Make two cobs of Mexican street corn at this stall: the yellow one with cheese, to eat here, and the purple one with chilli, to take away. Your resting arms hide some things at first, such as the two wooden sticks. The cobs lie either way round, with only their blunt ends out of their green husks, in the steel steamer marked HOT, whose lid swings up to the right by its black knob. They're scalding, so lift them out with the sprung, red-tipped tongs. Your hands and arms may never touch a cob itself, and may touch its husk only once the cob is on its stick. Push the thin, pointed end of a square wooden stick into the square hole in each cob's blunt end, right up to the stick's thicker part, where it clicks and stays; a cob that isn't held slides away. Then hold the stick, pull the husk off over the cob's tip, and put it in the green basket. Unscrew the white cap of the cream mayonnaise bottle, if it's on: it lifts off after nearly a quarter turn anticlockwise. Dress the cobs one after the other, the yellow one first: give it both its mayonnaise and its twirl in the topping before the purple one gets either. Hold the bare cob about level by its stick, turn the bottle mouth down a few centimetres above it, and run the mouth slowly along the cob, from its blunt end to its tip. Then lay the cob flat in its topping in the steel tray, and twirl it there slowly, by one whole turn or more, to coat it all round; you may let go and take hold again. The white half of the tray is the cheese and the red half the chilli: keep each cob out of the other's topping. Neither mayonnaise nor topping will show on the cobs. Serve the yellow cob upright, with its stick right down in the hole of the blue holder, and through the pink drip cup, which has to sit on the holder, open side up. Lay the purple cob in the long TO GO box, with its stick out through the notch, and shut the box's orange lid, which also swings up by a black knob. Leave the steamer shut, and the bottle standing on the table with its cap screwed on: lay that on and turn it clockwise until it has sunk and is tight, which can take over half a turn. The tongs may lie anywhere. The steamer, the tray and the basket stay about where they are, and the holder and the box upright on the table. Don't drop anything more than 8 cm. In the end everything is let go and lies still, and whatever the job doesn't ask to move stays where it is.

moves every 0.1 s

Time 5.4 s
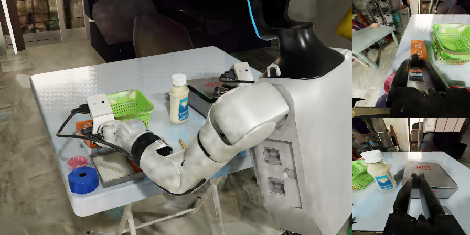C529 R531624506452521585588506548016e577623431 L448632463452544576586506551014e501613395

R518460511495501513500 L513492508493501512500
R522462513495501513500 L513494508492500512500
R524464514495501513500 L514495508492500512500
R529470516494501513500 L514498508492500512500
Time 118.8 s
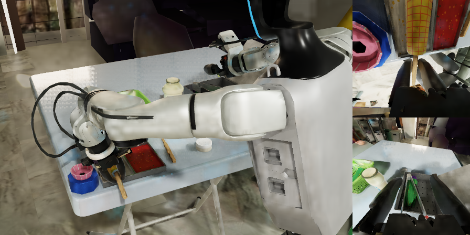C529 R526614520449542575581496558066e590578473 L469644427529594518589467532010e480582391

R506514491482495488500 L501488499500500499491
R508515492482495488500 L501475499500499499491
R508516491482495488500 L499470499505496504491
R509517491482495488500e494505503 L499472501510493509491
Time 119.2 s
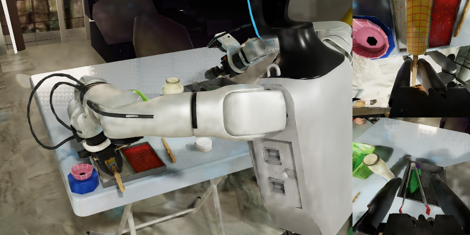C529 R527620516451565558575498566069e589575473 L467637425524595521589470535010e478579386

R508513494488497491500e496508502 L498473503514492513491
R504505497493499496500 L499471508517493514491e501496461
R502497502 L496470510518493514491e503493464
L495472510518492514491
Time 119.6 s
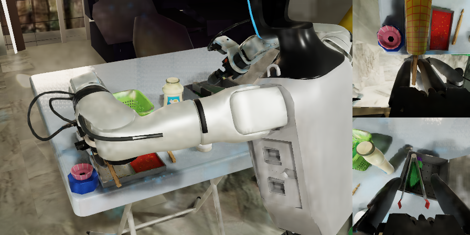C529 R529622515455573551574499567069e588577474 L465630424504593536589480540010e479578372

L496476512517492513491
R499498501 L492475511518491515491
Re500509499 L489476512518491515491
Re500510499 L487477511518490516491
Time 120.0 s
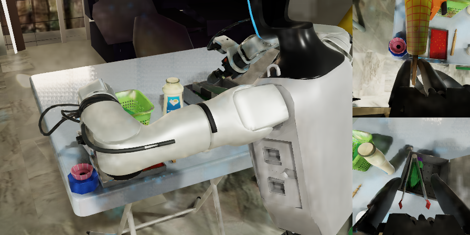C529 R529622515454573551574500567069e588578474 L462625425486586548588488547010e481577364

R501498502 L484478513518490516491
R502497503 L481479512518490516491e507509487
L477481513517490517491e505514491
L473480513517490519491
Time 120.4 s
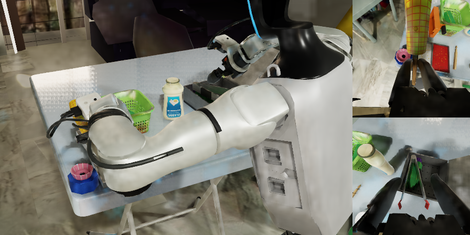C529 R529621515454572552574499567069e588580473 L457621428465572561583493556010e483581359

Re500510499 L470481515517490520491
Re500512499 L469486514517490519491
L469490514515490518491
R500497502 L469493510513491516491
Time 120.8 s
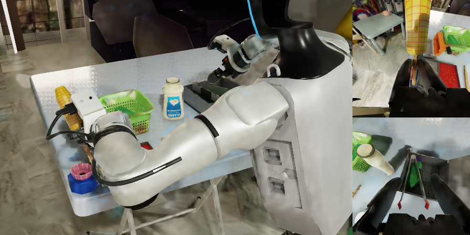C529 R529622515454572552575500567069e588582473 L448619434446552567577497564010e484587360

L474496508510493513491
L482497503506495509491
L491501501503498506491
Re499511499 L496504500501499503491
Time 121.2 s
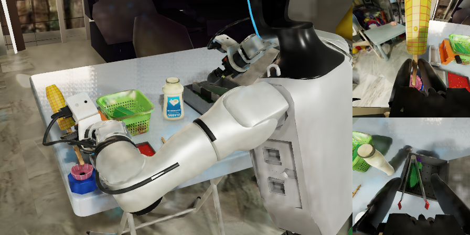C529 R529622515454572552574499567069e588582473 L443620435438543566573499568009e484592362

Re499512498 L498507500
L498503500
R502497502 L499502499
L499503500
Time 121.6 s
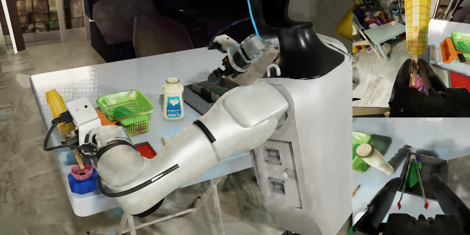C529 R529622516455573552575499566069e587585473 L442622435438543566573500569009e485593362

L499505500
L499506500
Re498510499 L499503500
Re498510499
